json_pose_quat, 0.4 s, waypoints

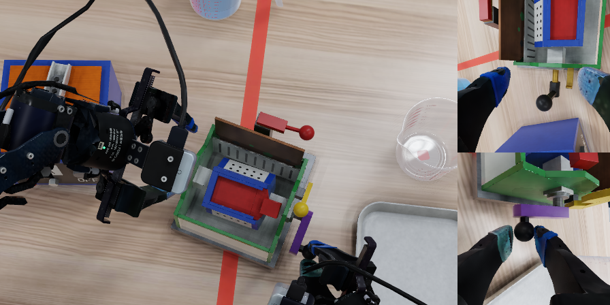R 239 -95 50, 70 43 -57, 69 -19 70, 19. L 309 67 141, 19 -60 -78, -90 20 -38, 64. Camera 57 -20 913, 33 4 -94, 13 -99 0
{"right": {"position": [0.239, -0.095, 0.050], "rotation": [0.107, 0.627, 0.627, 0.451], "gripper": 0.019}, "left": {"position": [0.309, 0.067, 0.141], "rotation": [0.099, 0.545, -0.770, 0.317], "gripper": 0.064}}

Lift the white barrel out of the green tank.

{"right": {"position": [0.239, -0.096, 0.050], "rotation": [0.107, 0.628, 0.626, 0.450], "gripper": 0.016}, "left": {"position": [0.287, 0.014, 0.114], "rotation": [0.048, 0.579, -0.787, 0.208]}}
